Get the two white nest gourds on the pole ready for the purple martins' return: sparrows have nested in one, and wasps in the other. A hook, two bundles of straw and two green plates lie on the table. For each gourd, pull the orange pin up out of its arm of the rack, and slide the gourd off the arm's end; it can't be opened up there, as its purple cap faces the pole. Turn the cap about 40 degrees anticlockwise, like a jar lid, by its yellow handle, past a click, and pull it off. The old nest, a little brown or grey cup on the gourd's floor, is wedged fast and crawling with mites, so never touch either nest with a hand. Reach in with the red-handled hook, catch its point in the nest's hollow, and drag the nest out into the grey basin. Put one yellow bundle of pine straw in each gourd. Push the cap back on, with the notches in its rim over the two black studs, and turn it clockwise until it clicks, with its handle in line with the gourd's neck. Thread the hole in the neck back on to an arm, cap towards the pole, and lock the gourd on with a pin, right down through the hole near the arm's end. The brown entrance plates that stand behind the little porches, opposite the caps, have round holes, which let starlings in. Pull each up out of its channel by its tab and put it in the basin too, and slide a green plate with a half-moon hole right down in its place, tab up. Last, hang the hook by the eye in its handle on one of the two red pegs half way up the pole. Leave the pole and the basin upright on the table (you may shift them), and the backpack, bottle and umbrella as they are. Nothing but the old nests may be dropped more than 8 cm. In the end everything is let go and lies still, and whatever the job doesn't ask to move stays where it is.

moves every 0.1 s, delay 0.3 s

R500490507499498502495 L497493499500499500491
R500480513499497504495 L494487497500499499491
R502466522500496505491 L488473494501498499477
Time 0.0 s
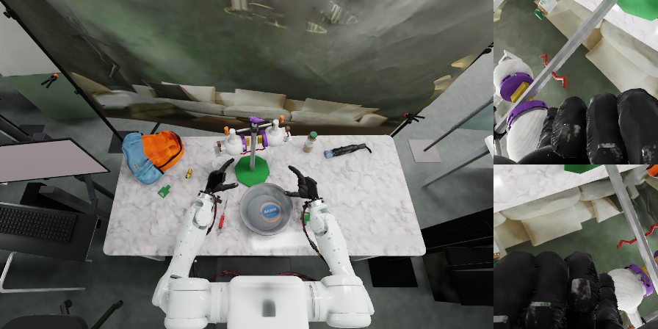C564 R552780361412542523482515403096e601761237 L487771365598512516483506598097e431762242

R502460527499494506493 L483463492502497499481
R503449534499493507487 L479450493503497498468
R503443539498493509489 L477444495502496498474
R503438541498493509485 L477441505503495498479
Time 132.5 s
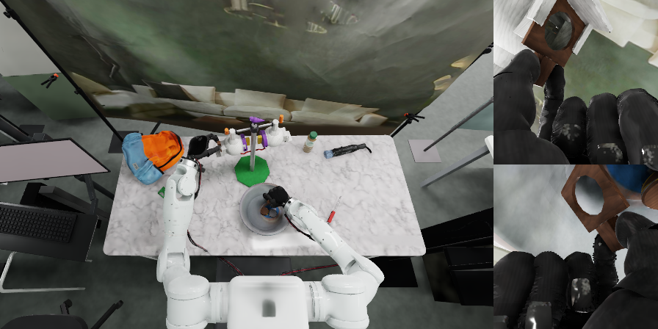C564 R529812347466593485541500409013e610753258 L471732388593528524475499597012e431757265

hold
hold
hold
hold
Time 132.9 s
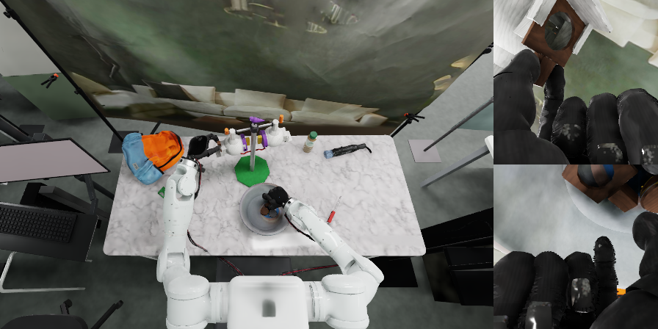C564 R529813347466593485541500409029e610753258 L471732388593528524475499597012e431757266

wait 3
R500493500 L499493500
R500485500 L499485500
R502473500501499499500 L500474500
R505465499 L499467499
R515466493505493497500 L499471496
R525472487508487495500 L499477493502501502491
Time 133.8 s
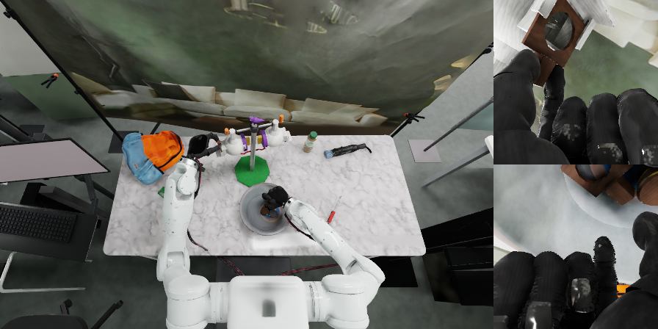C564 R529808346467593484542499409029e613751257 L471729388593528523475501597012e431756267

R540479479511481491500 L503491481501503505491
R549481473514476489500 L504500472501504507491
R554491471514474487500 L508516459501506509491
R553499470514473487500 L510525450501508512491
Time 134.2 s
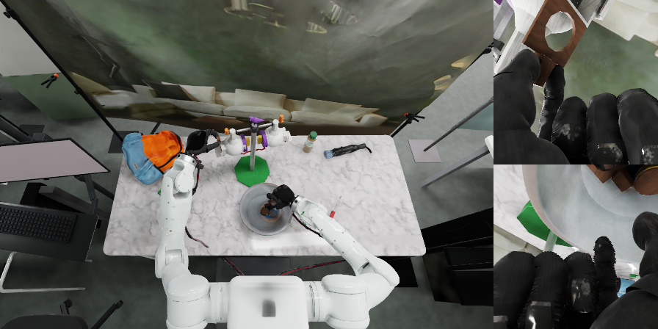C564 R536797342474596488554504416029e621744256 L471720385593530522477499597012e429754268

R550514471514473487500 L512532444501509514491
R549527472513474487500 L512533442501509514491
R542534476510478489500 L515537444500509514491
R536535482509482491500 L517539447501510515491
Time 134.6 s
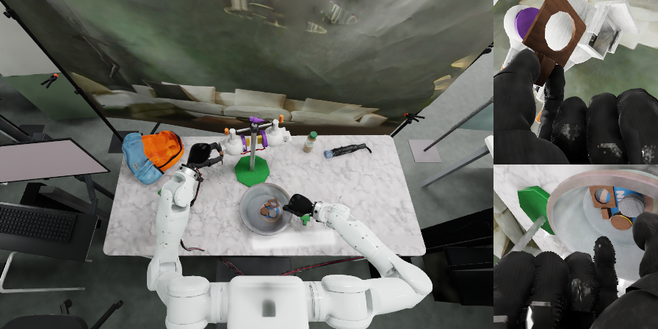C564 R557794331493600504584508446029e634726251 L476726368589543514487495599012e423755256

R524531488506488494500 L523544454501511516491
R516528494503493496500 L528548461500511516491
R506521499502497499500 L536552472500512516491
R502516501 L540553481500512516491
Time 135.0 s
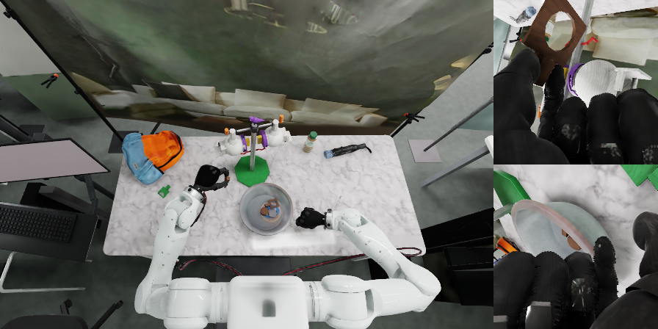C564 R573807322504598520597501475029e636722250 L482741348579561504501491600012e418754240

R500508501 L542552494500512514491
R500503500 L543549504500511513491
L544548510501510513491
L545548512501510513491
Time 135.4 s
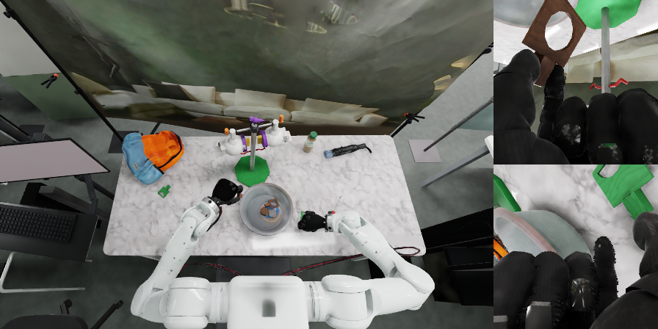C564 R575815321505597523598500480029e635725250 L498765338559580493521493598012e419755240

L541550512500509511491
L537552512500509510491
L525551508500506507491
L516547504500503504491
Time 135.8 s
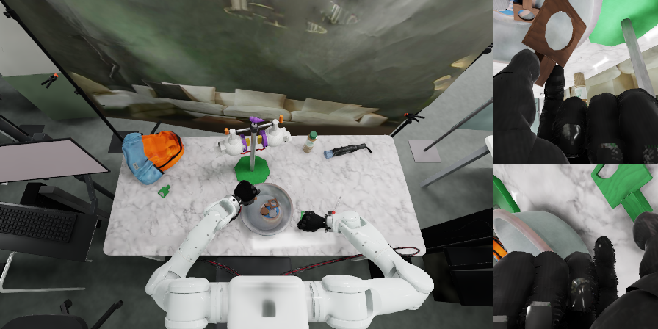C564 R575815321505597523598500480029e634726250 L512783343544589488533497595012e427759250

L506543501
L502537499
L499527500
L500519499
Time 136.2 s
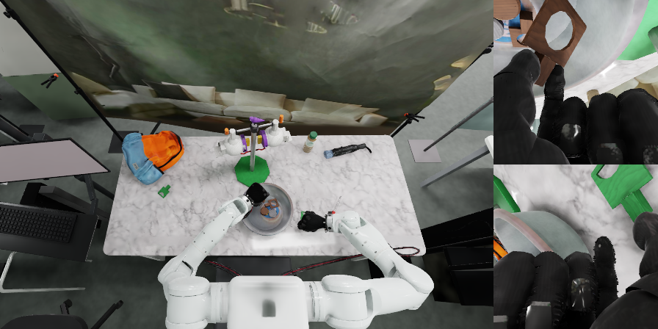C564 R575815321505597523598500480029e634726250 L522805346535593486540499592012e435761257

L501509499499500500522
L500503499499500500522
L500499500500501500514
hold
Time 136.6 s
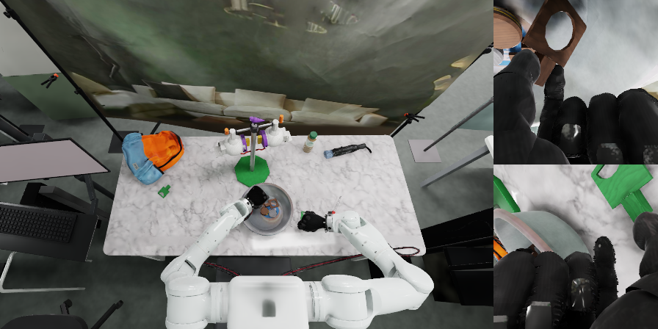C564 R575815321505597523598500480029e634726250 L521813346534593485539500592013e437762257

hold
hold
hold
hold
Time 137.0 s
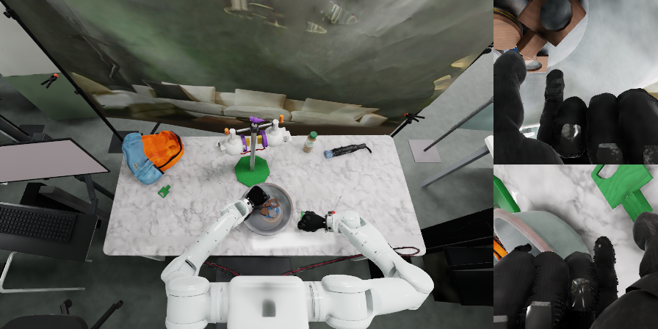C564 R575815321505597523598500480029e634726250 L522813346534593485540500592027e437762258

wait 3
L500492500
L500483500
L498474502501499500500
L496470503
L482474506500495502500
L470480509500491504500
L452487512499486506500
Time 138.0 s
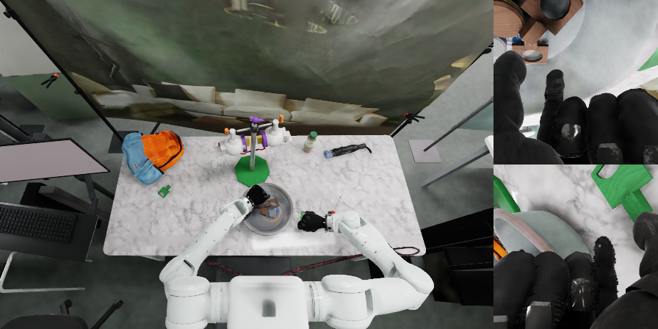C564 R575815321505597523598500480029e634726250 L521806346534593484540501592027e435761257

L441493512498483508500
L434497514498482509500
L435498514498482509500
L434499515498481509500
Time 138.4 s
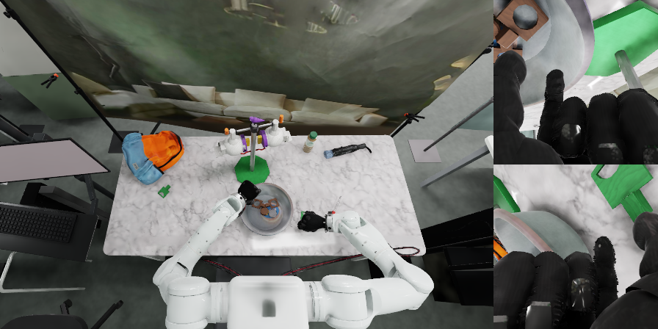C564 R575815321505597523598500480029e634726250 L506799350529595488525505597027e430759256

L434499515499481509500
L433501514498482510500
L433503514498482510500
L432503516498481509500
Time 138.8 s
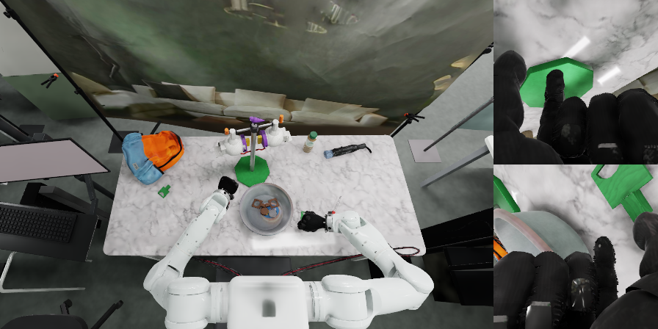C564 R575815321505597523598500480029e634726250 L476799356517598492494510599027e423756253

L432503516498481509500
L432504516498481510500
L433505516498481510500
L433506517498481509500
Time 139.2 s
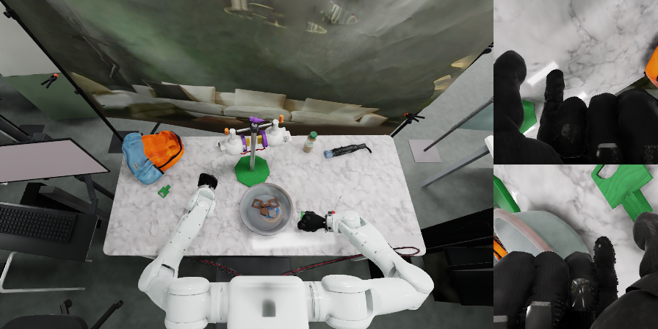C564 R575815321505597523598500480029e634726250 L448801361506599491467511594027e420753255

L433507517499481509500
L436508516499481509500
L439509514498482508500
L448510512498484507500
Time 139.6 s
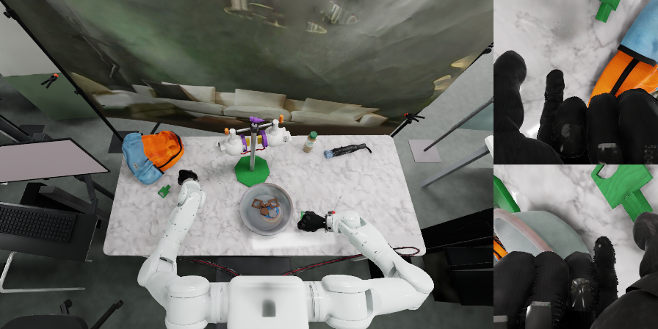C564 R575815321505597523598500480029e634726250 L424803367496599488445508583027e420752260

L455510511498487506500
L471513508499491504500
L481515505500494502500
L493517501
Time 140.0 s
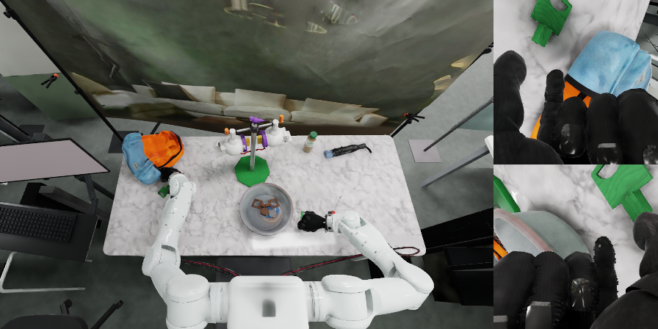C564 R575815321505597523598500480029e634726250 L397808372487598483425502566027e423749270

L498516499
L501509499
L502503500
L501501501
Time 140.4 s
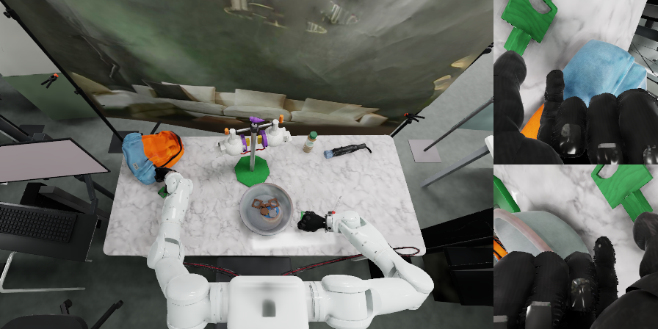C564 R575815321505597523598500480029e634726250 L392814373486597482422500562027e426749274

L501501500
L502500500
L502500500
hold
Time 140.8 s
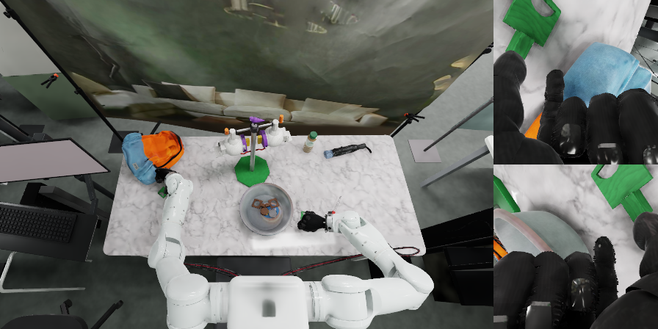C564 R575815321505597523598500480029e634726250 L392814373486597482422500562027e426749275

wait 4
R501506500 L500507498
R503512500500501499500 L499513497
R503518500 L498520495
R502522501499502500500 L498523495
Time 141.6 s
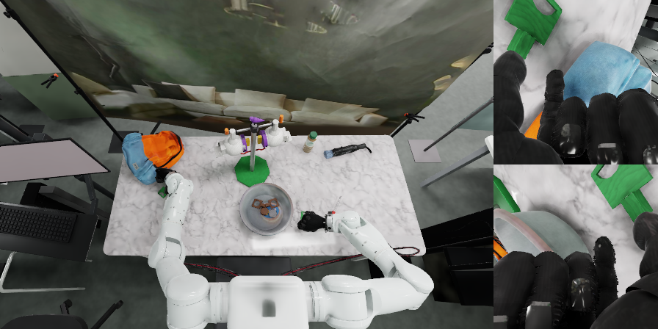C564 R575816321505597523598500480029e634727251 L392815373486597483422500562027e427749275

R501518501 L499520496
R502513502 L499514498
R502509502501500500485 L499509501500500500486
R501508500500500500485 L499508501500500500486
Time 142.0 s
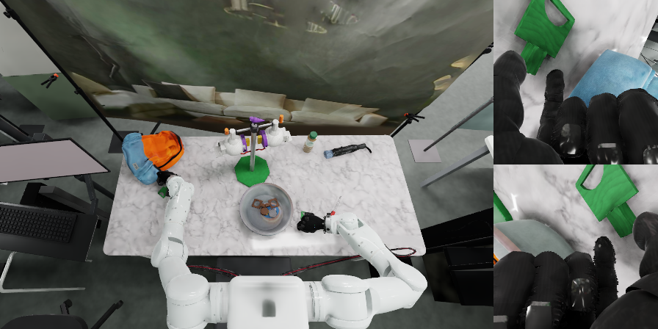C564 R576822321506597522598499478029e632730251 L392822372486597482422500562028e429750275

R500504500500500499479 L500505501500500500479
R500501500500500499486 L499502500500500500486
R500500501500500500491 L499501499499500500491
R500500500500500500491 L499501499499500500491
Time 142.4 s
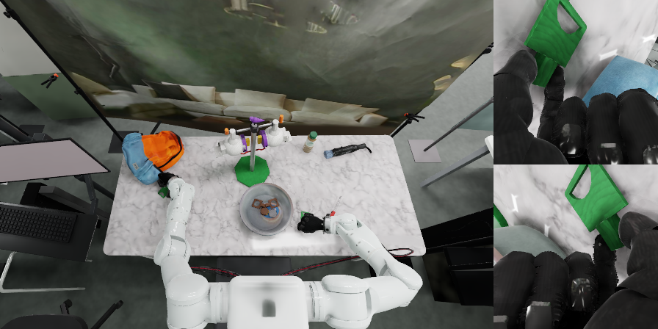C564 R576826321506597523598500478014e630733252 L392826372486597482422500562014e431750277

R500500500500500500491 L499501499500500500491
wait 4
R500492500 L500493500
R500483500 L500485500
R499469505498502502491 L503471502501501498491
R497459509497503504491 L507461503503502496491
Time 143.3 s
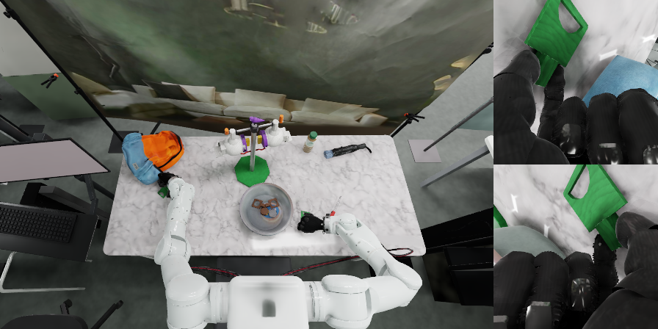C564 R576826321506597523598499478013e631732252 L392826372486597482422500562012e431750277

R494448521493506508491 L517451506508504491491
R491442529489510511491 L527446507511506486491
R491438536489512513491 L532443508513508484491
R491440536488512513491 L534443508513508483491
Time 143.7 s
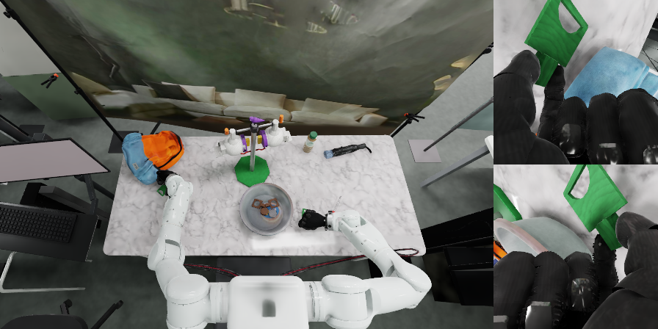C564 R575813323502599516596502474013e634727252 L395814372492598484423504563012e425750271

R491441537487513513491 L535444507513507482491
R490441537487513514491 L535443508513507482491
R490443538488513514491 L534444507513508482491
R490444540487513514491 L533444507514508482491
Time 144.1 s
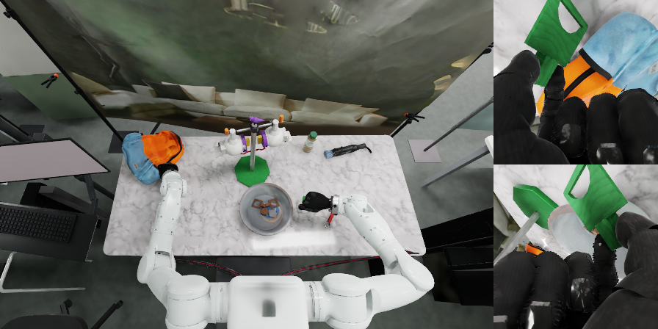C564 R571789336484599496589513456013e634725255 L410793375516599501432511572012e418749263

R490446542487513514491 L533445507514507482491
R491447544487513514491 L535445508513507482491
R491450547487513514491e490493532 L536445508513507482491
R491453549486513514491e488491534 L536444508514507481491
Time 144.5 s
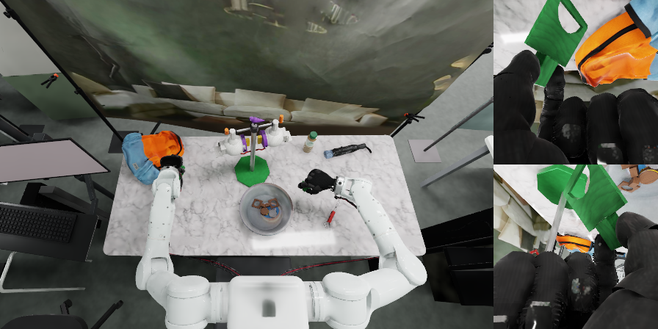C564 R565766350461590480574518436013e631727263 L425771378544589515444514582012e417750259

R491458551485513513491 L536442509514507481491
R491459553486513513491 L536443509514507481491
R491461556486513514491 L536444509514507481491
R492463558486513514491 L535446508513507482491
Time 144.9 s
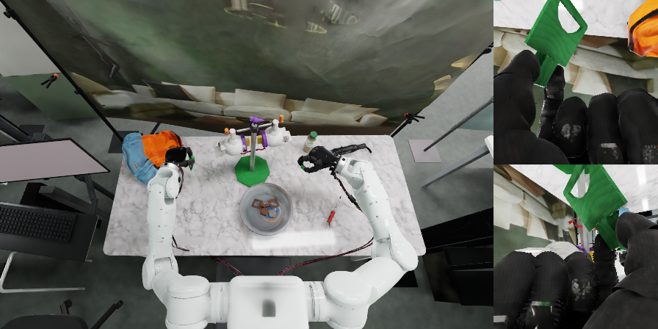C564 R561746369438573471556516419013e626725275 L441751381568570522458513590012e422753261

R492467554487512513491 L533454507511506485491
R493469551488512513491 L531462507509505487491
R491475542490510511491 L528479507506503492491
R489480533491508509491 L527491507504501496491
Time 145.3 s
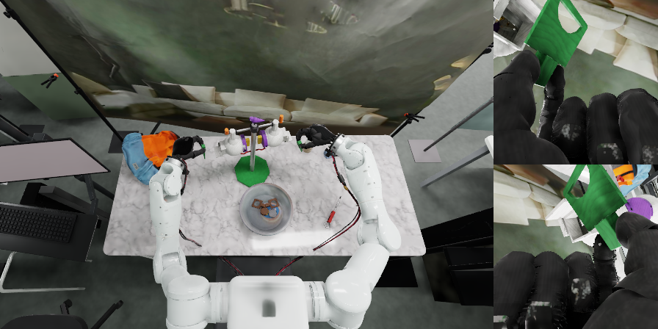C564 R556729394418550471536505407013e613722291 L458728384587542525471505596012e430755267

R486489519495505505491 L521499505
R483496508498503503491 L516500504
R483502500 L508499503
R483504496 L503498501
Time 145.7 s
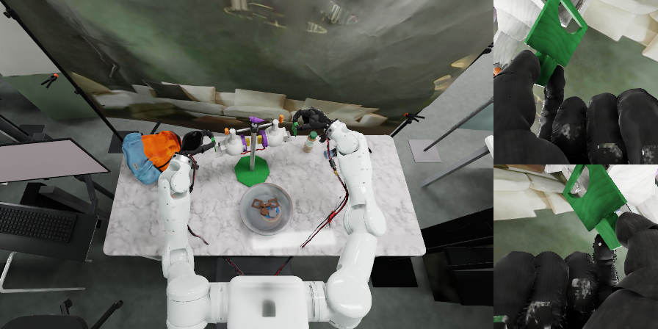C564 R552722407411537475526497403013e604719300 L467723387591533524474501596012e436757270

R491502497 L500498501
R497501499 L499498501
L499498501
L500498501
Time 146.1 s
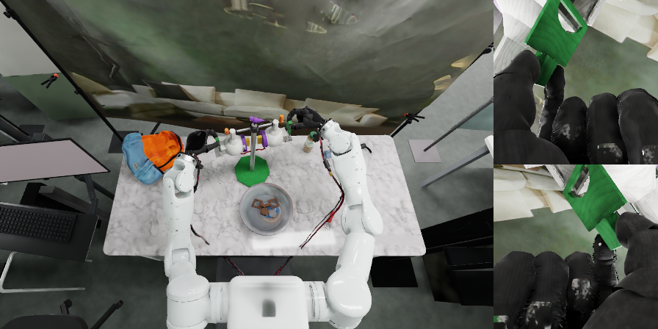C564 R545722407409535476524496403013e602720300 L470724387591533524474501597012e437757271

L500498501
hold
hold
hold
hold
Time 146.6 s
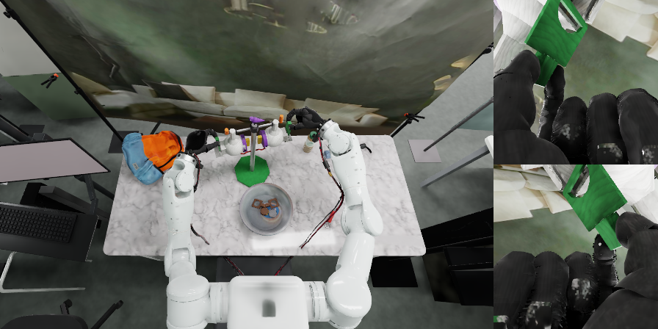C564 R545722407409535476524496403013e602720300 L470723388591533525474501597012e437757271

R497500499 L503500500499501501491
R495500498500499500491 L505501501498501501491
R496500498 L505501501
R498503499 L502504500
R499506499 L501507500
R500507499 L500507500
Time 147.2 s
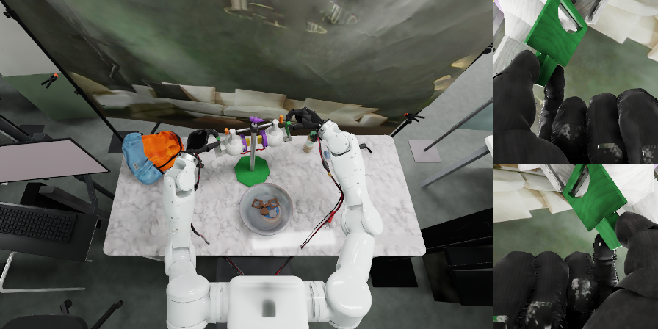C564 R544723407409535476524496403013e602721300 L471723388591534524474502597012e437756272

R500507500 L500509499
R500507500 L500509499
R500506500 L500508499
R500507500 L500508499
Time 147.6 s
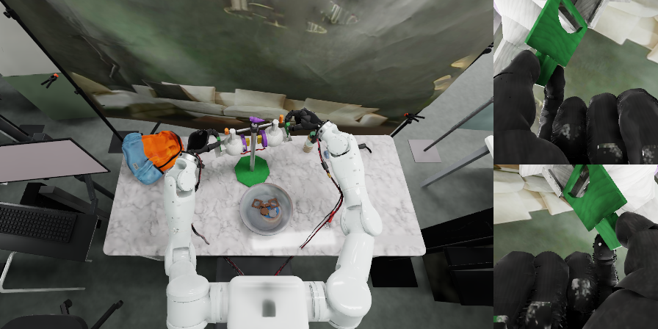C564 R544725407410535476525496403013e602721300 L471725388591534524474502597012e438757271

R500508500 L500509499
R500507500 L500509500
R500507500 L501509500
R500507500 L501509499
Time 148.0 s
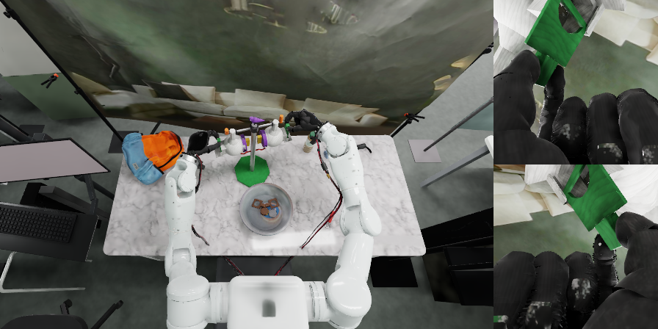C564 R544727407409535476525496403013e602722300 L471727388591534524474502597012e438757270

R500507499 L501508499
R500507499 L500508499
R500507500 L500509499
R500506500 L500509499
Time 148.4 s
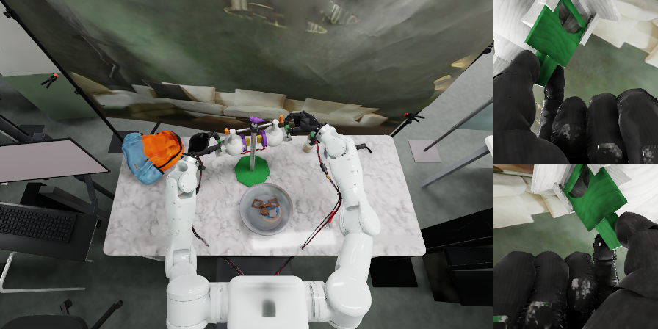C564 R544729407409535476524496403013e601723300 L471730388591534524474502597012e438758269

R500504500 L500506499
L501503499
L501502499
L500502499
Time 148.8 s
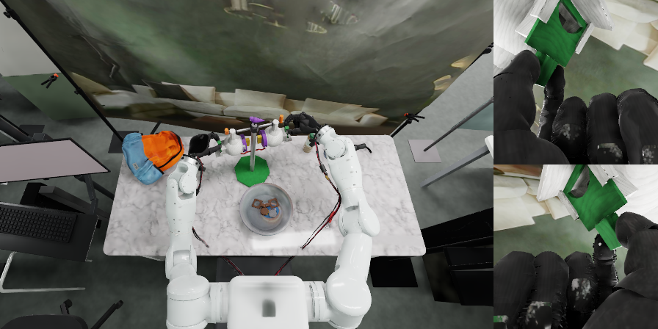C564 R544731407409535476525496403012e601723300 L471732388591534524474502597012e438758268

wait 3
R500501500499500500522 L500500500499500500522
R501501500499500500522 L500500500499500500522
R501500500500500499513 L499500500500500501514
hold
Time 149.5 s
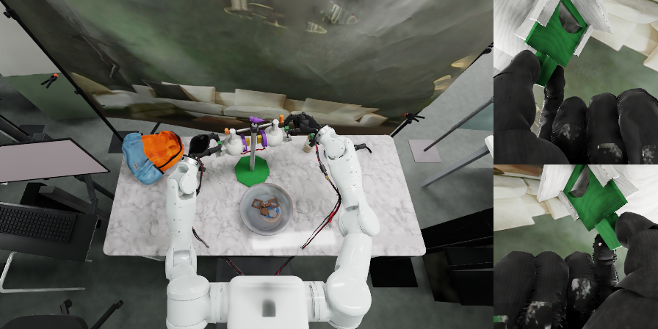C564 R544731407409535476525496403015e601723300 L472732388591534523474502597014e438758268

R508494502 L492495498
R516490504 L486492497
R523491503501500499500 L473489492
R526493501502499498500 L464488488
